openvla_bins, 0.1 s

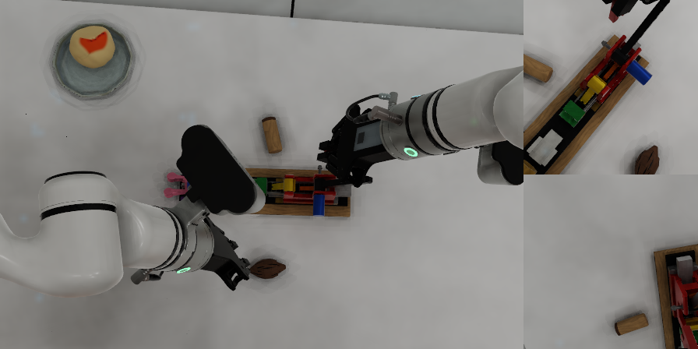R 78 -26 795, -44 11 89, -18 96 -21, 6. L -33 99 825, 27 20 94, 56 76 -32, 20. Camera 910, 0 -21 -98

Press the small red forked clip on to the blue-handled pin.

127 129 132 129 124 122 0 128 128 128 128 128 128 78
